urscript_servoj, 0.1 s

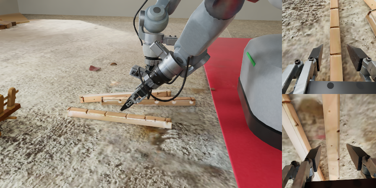R joints -9 66 -78 75 -59 25 -44, 384 -87 33, 8 3 -100, -23 97 1, 53. L joints 36 -62 60 -80 -74 -12 -54, 432 82 52, 71 1 -71, 0 -100 -1, 48. Camera 194 851 420, 21 -90 -37, -97 -23 0
servoj([-0.1618, 1.1544, -1.3636, 1.3019, -1.0225, 0.4285, -0.7755]) # right
rq_move(121) # right
servoj([0.6328, -1.0886, 1.0527, -1.3899, -1.2938, -0.2048, -0.9476]) # left
rq_move(134) # left

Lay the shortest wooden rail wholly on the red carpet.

servoj([-0.1887, 1.1818, -1.3742, 1.2368, -1.0462, 0.4207, -0.7377]) # right
rq_move(120) # right
servoj([0.6078, -1.0350, 1.0424, -1.5276, -1.3001, -0.1638, -1.0155]) # left
rq_move(131) # left
